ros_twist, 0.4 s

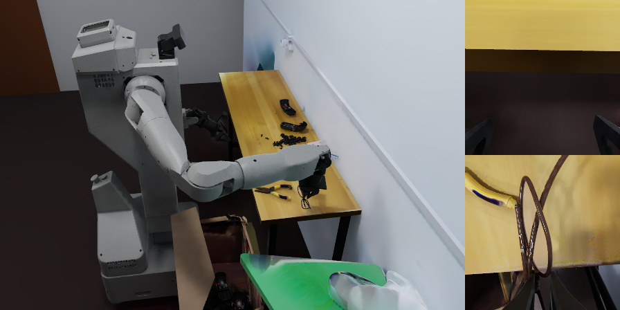R 581 -440 77, -11 19 -97, 98 -16 -15, 14. L 366 252 -55, 78 1 -62, 2 -100 0, 89. Camera 133 -1592 1090, 12 82 -56, 99 -14 0

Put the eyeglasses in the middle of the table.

right_twist: {linear: {x: -0.004, y: 0.000, z: -0.004}, angular: {x: 0.00, y: 0.00, z: 0.00}}
right_gripper: {position: 0.000}
left_twist: {linear: {x: 0.000, y: 0.000, z: 0.000}, angular: {x: 0.00, y: 0.00, z: 0.00}}
left_gripper: {position: 0.089}
